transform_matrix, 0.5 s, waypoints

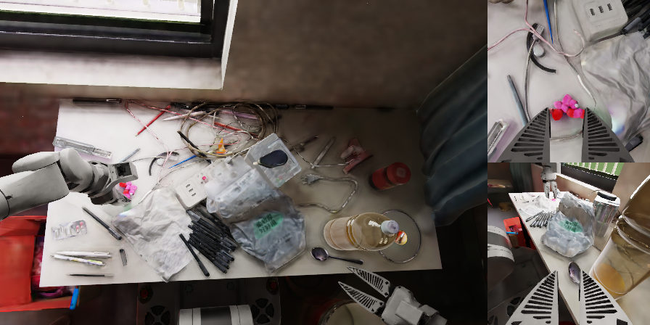R 201 -353 104, 50 61 -61, 83 -54 14, 39. L 471 266 18, 5 -17 -98, -96 -26 0, 61. Camera 300 69 1020, 24 -15 -96, -4 -99 15
right matrix: 0.250 0.828 0.503 0.201 0.573 -0.545 0.612 -0.353 0.780 0.135 -0.611 0.104; gripper: 0.039
left matrix: 0.259 -0.965 0.046 0.471 -0.950 -0.263 -0.169 0.266 0.175 0.000 -0.985 0.018; gripper: 0.061

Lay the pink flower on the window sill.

right matrix: 0.251 0.827 0.503 0.201 0.573 -0.546 0.611 -0.353 0.780 0.135 -0.611 0.104; gripper: 0.040
left matrix: 0.260 -0.965 0.046 0.471 -0.950 -0.264 -0.169 0.265 0.176 0.000 -0.984 0.033; gripper: 0.053
